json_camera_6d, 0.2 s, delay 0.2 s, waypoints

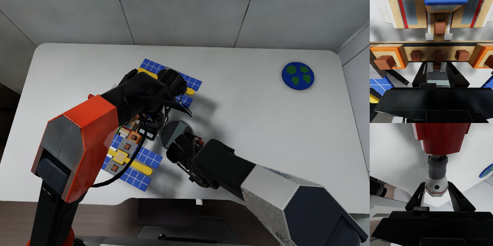R 110 109 614, 34 3 94, 40 -91 -11, 50. L -85 13 645, -7 28 96, 44 -85 28, 38. Camera 690, 0 -32 -95
{"right": {"position": [0.110, 0.109, 0.614], "rotation": [-0.851, -0.415, 0.321, 0.400, -0.909, -0.115], "gripper": 0.050}, "left": {"position": [-0.085, 0.013, 0.645], "rotation": [-0.895, -0.441, 0.062, 0.439, -0.853, 0.282], "gripper": 0.038}}

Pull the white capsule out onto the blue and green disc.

{"right": {"position": [0.121, 0.113, 0.610], "rotation": [-0.852, -0.420, 0.311, 0.405, -0.907, -0.115], "gripper": 0.007}, "left": {"position": [-0.084, 0.012, 0.645], "rotation": [-0.893, -0.446, 0.058, 0.443, -0.851, 0.282], "gripper": 0.001}}
